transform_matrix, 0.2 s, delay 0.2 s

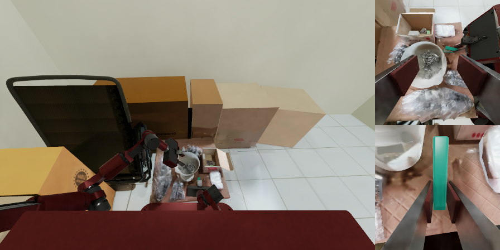R 413 -80 37, 53 -3 -85, -6 -100 0, 17. L 509 30 228, 1 -57 -82, -100 -2 0, 57. Base. Camera 93 0 949, 71 0 -70, 0 -100 0
right matrix: 0.846 -0.060 0.530 0.413 -0.050 -0.998 -0.033 -0.080 0.531 0.002 -0.847 0.037; gripper: 0.017
left matrix: 0.020 -1.000 0.010 0.509 -0.819 -0.022 -0.573 0.030 0.573 0.003 -0.820 0.228; gripper: 0.057
base: 0.000 0.000 0.000

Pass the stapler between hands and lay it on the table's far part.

right matrix: 0.840 0.130 0.527 0.407 0.113 -0.991 0.065 -0.080 0.531 0.005 -0.847 0.095; gripper: 0.002
left matrix: 0.021 -1.000 0.010 0.509 -0.819 -0.023 -0.574 0.030 0.574 0.004 -0.819 0.228; gripper: 0.055
